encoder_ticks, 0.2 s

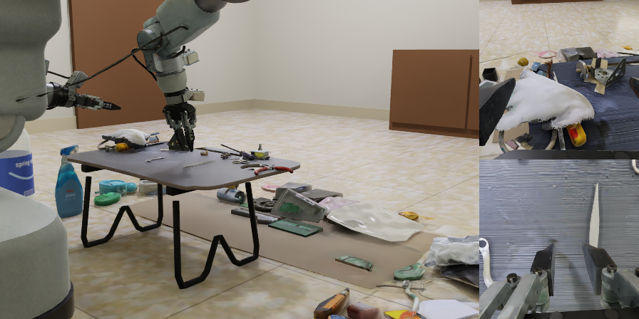R joints 22 57 -77 105 148 -12 67, 459 -68 45, 26 1 -97, 5 -100 0, 28. L joints 101 -75 -34 -128 -13 13 0, 428 219 133, 96 -13 -24, -13 -99 0, 101. Camera -505 -1156 295, 72 67 -19, 68 -73 0
2299,2696,1172,3246,3734,1913,2812,28,3199,1200,1663,588,1895,2194,2053,101

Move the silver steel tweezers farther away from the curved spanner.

2298,2679,1172,3245,3734,1914,2810,28,3199,1200,1663,588,1895,2194,2053,101
